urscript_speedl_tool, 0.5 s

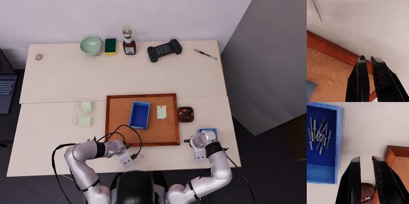R 207 1042 167, 0 100 1, -99 1 -15, 15. L -148 1073 140, 0 100 0, -83 0 -55, 7. Camera 1130, 1 94 35, 100 -1 0

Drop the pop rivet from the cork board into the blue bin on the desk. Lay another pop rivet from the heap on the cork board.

speedl(in_tool([-0.001, 0.147, 0.012, 0.00, -0.01, -0.37]), a=5) # right
rq_move(204) # right
speedl(in_tool([-0.092, 0.095, -0.003, 0.00, 0.02, 0.23]), a=5) # left
rq_move(236) # left
